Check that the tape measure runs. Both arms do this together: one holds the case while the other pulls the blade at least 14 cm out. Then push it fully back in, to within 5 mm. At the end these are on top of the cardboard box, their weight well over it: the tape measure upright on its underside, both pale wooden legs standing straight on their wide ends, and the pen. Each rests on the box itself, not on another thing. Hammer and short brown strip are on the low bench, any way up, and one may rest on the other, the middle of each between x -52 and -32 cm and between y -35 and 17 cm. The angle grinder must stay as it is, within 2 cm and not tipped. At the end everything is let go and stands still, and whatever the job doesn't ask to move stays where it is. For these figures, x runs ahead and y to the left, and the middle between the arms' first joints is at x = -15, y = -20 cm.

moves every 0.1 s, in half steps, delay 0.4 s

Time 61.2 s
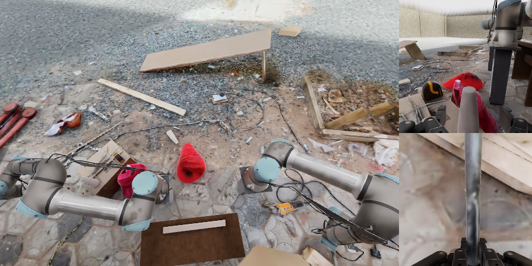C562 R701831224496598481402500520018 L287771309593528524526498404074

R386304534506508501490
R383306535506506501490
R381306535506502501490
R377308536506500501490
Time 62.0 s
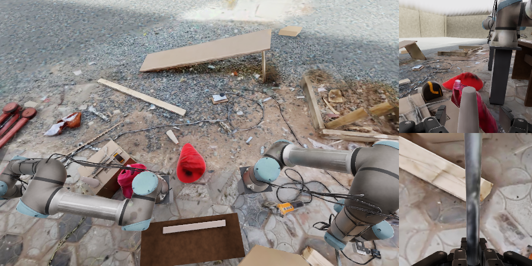C562 R678784230494599485404498527018 L287771309593528524526498404074

R363318535508490500490
R351330526508496500490
R340342517508500500490
R324362508506512499490
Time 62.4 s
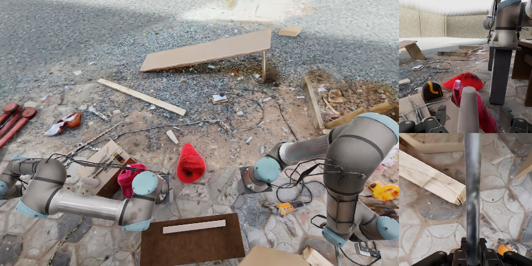C562 R663760234494599487403497525018 L287771309593528524526498404074

R309378500506520499490
R298398494507532497490
R291414492507540497490
R285430491507550497490
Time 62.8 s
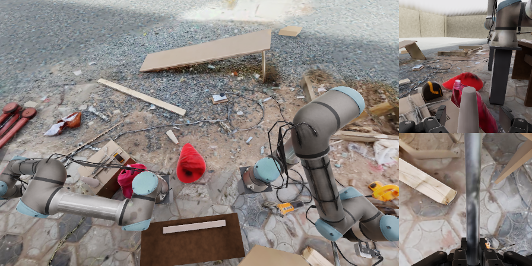C562 R645740236494599490403496523018 L287771309593528524526498404074

R281440490507558495490
R277454489507566495490
R275464488507572495490
R273476488505576495490
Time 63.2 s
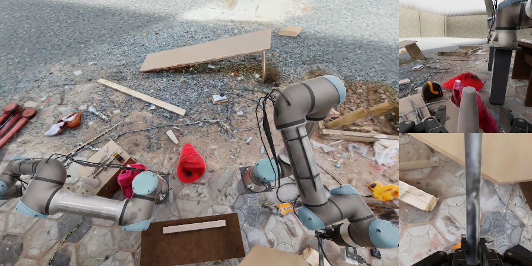C562 R621727235494600493407497536018 L287771309593528524526498404074

R274484486506580493490
R272494486504580493490
R272502484504578493490
R270514483501574494490
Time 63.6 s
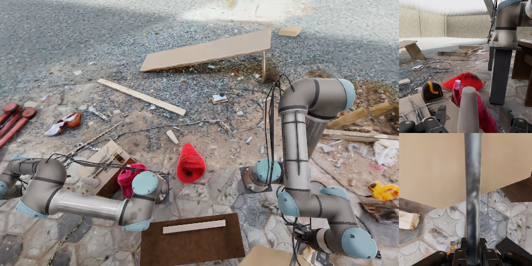C562 R594722233494600498420497560018 L287771309593528524526498404074

R270524483501568494490
R271534481499562494490
R273542480499556494490
R275552480499550494490
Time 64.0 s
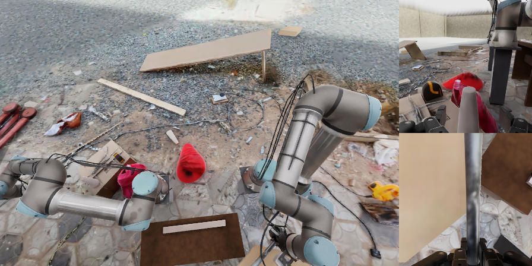C562 R567721231497600501444497583018 L287771309593528524526498404074

R275562478499544494490
R280572477499538496490
R282582478499534496490
R298588477499530496490
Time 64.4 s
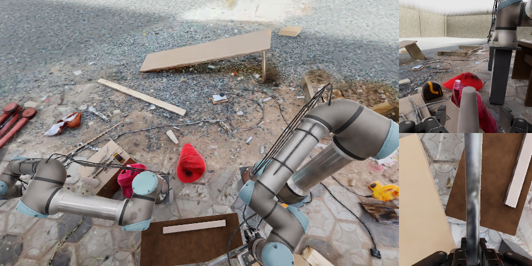C562 R540725228500600502467498594018 L287771309593528524526498404074

R312594478499526496490
R358588484498518498490
R398582489498512498490
R438560494498508498490
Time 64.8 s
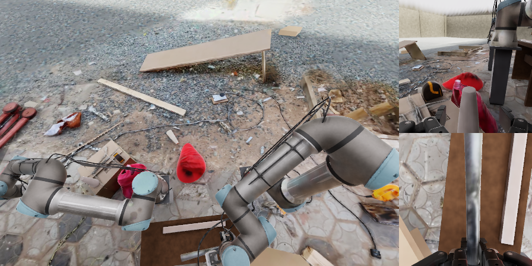C562 R514734225502600501482499598018 L287771309593528524526498404074

R464540496
R482522498
R490512500
R494506501
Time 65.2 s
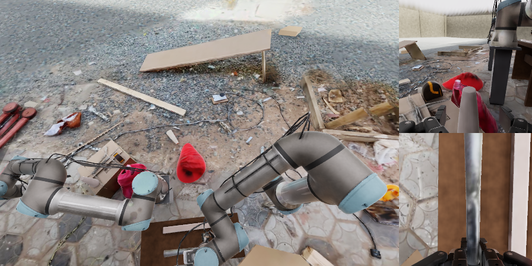C562 R497744223503600501490500599018 L287771309593528524526498404074

R496504501
hold
hold
hold
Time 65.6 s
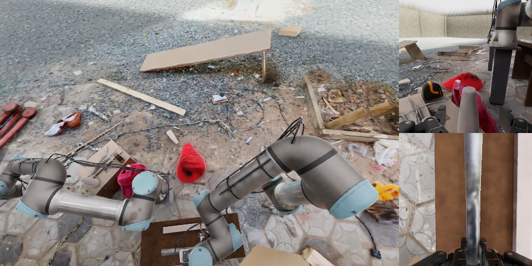C562 R495746223504600500491500600018 L287771309593528524526498404074

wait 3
R502512500
R502524500
R502540502
R503552503
R503550503
R503544503
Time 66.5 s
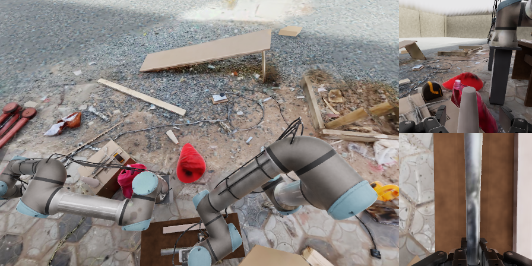C562 R495747223504600500491500600018 L287771309593528524526498404074

R503532503500498500522
R503522503500498500522
R502512502502498500522
R502508502502500500522
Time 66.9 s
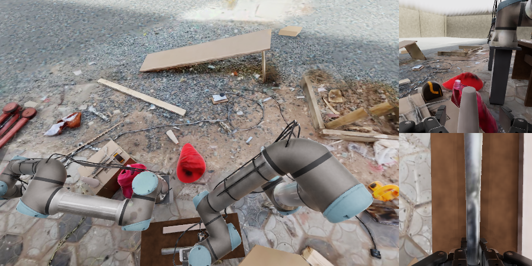C562 R495753223504600500491500600018 L287771309593528524526498404074

R502504502502500500520
R504504501500500500506
R504504501
R504502501
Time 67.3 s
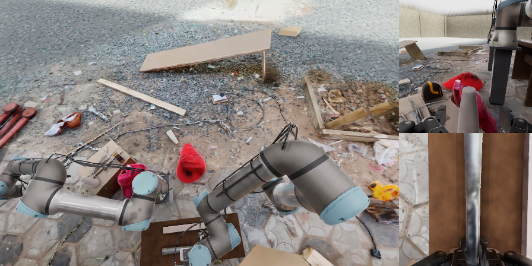C562 R495755223503600500490500600034 L287771309593528524526498404074

hold
hold
hold
hold
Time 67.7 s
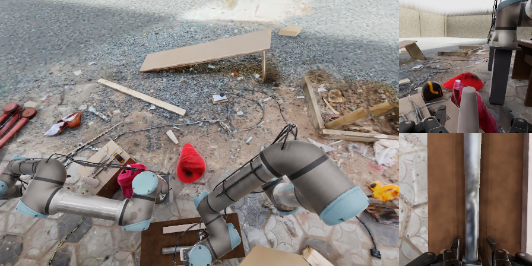C562 R495755223503600500490500600040 L287771309593528524526498404074

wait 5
R500480500 L505490515502502502500
R502460498 L509478533502506502500
R525426497 L517458571503514507500
R548396494 L525442608504520509500
R592382492 L538444648506530512500
R627374490 L548452679507536514500
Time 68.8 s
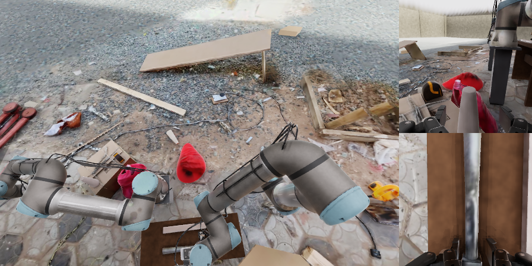C562 R495754223503600500490500600040 L288771310593528524526498403074

R656374488 L565474695507542516500
R673376488 L577496704508548518500
R677384489 L596518700510552519500
R674390490 L610534695512554519500
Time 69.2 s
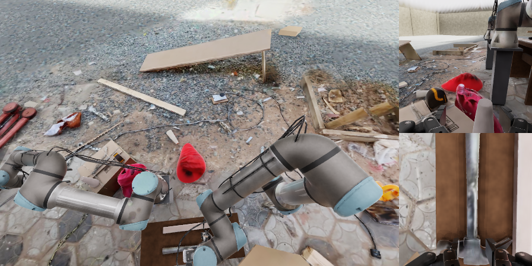C562 R502742223503600500490500600040 L291765323594532516517500401074

R647410492 L627548684514556520500
R618426494 L639558675514558520500
R579450495 L652564661516560520493
R548468496 L661570649516562520493
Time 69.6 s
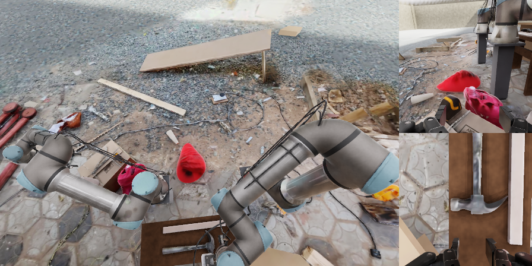C562 R522727221503600500490500600040 L300765348592538498497504400074

R525482497 L670572637518562518490
R513492497 L679574626518564518490
R507496497 L686576614521564517493
R502498498 L692576605523564517494
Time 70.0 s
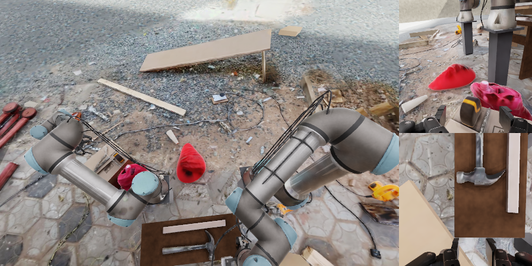C562 R536719220503600500490500600040 L317772368586546479472509404074

L696576595523564515493
L700576588525566516494
L704576579526566514493
L707574571526568514494
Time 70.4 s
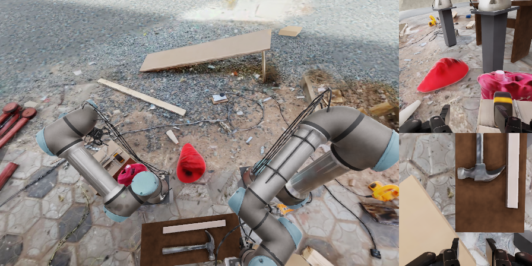C562 R537718220503600500490500600040 L338781384574555462447513416064

L709574563528568512494
L712572558528568510494
L714570550529568509493
L715570546529570509493
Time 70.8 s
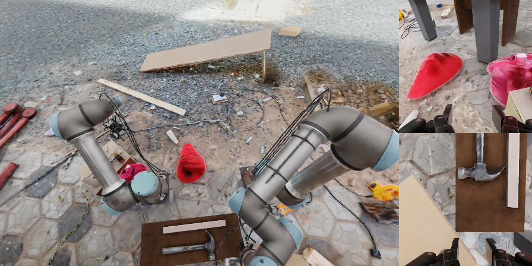C562 R537718220503600500490500600040 L362791394558564450426517435058

L718568541529570507493
L720566535530570505493
L721566531530570503494
L721564527530570503495
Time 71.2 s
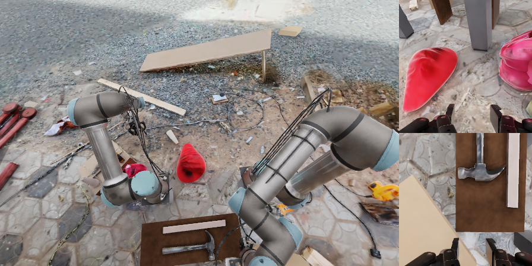C562 R537718220503600500490500600040 L388800401540572443410519461052

L723562521531568501500
L724562518531568501500
L725562512529566498500
L726562508528566496500
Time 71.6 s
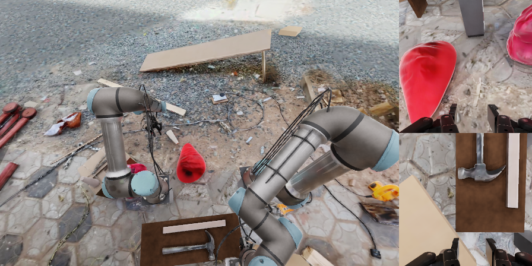C562 R537718220503600500490500600040 L414808406522580444402520491045

L727560504528564494500
L728560500526564494500
L728558496526562494500
L729558494526560492500
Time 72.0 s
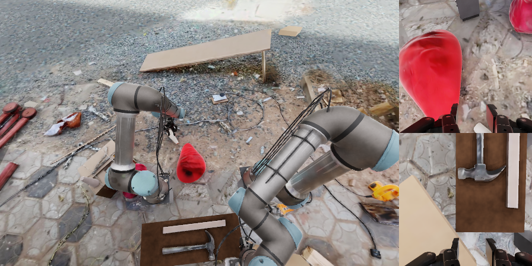C562 R537718220503600500490500600040 L441815409507587451404519521042

L729556492526558492500
L730554488525556489500
L731552484523554489500
L730552482523554489500
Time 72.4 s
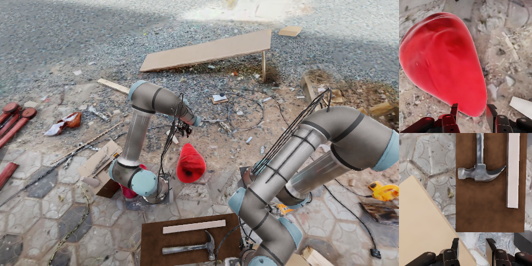C562 R537718220503600500490500600040 L468822409497592460414518547042

L730550478521552488500
L731550476521552488500
L732548472519550488500
L730546470520548486500
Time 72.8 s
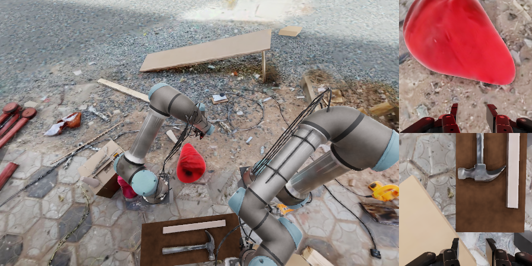C562 R537718220503600500490500600040 L496828408493595471428515567042

L731544466518546486500
L730544464517544487500
L730542462515544487500
L729542457515542487500
